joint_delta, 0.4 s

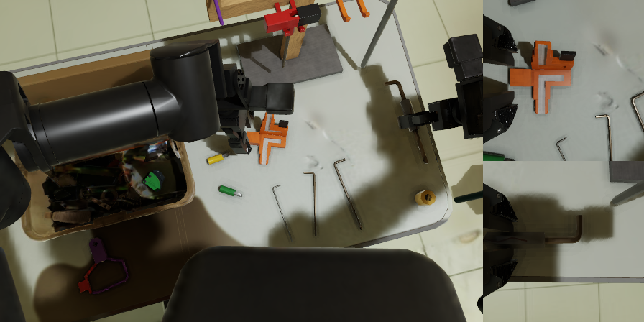R joints 32 -115 10 -116 -123 15 -17, 340 -409 14, 27 5 -96, -1 -100 -6, 21. L joints -83 19 -103 -97 33 51 -44, 391 -44 18, -9 -24 -97, -95 32 1, 33. Camera 156 24 780, 23 -5 -97, -23 -97 0

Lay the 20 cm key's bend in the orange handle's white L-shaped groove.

R416510581463501486540479 L491519521477524518496496
